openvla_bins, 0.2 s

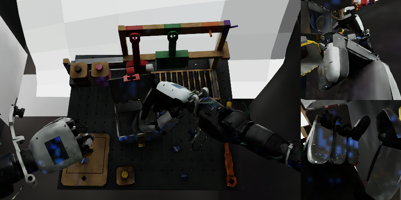R -13 57 782, -92 35 -16, 38 77 -52, 13, tips 52 98 72, 53 60 76, 28 80 14, 41 79 -2, 54 79 -14. L -184 103 702, 28 37 89, 88 -46 -9, 46, tips 38 -110 75, 38 -37 78, 23 -73 15, 37 -72 0, 53 -72 -12. Camera 851, -2 -43 -90

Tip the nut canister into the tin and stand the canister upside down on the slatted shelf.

126 147 118 114 126 114 50 128 128 128 128 127 128 128 128 128 128 128 128 128 128 128 149 117 124 133 154 123 0 128 128 128 128 128 128 128 128 128 128 128 128 128 128 128
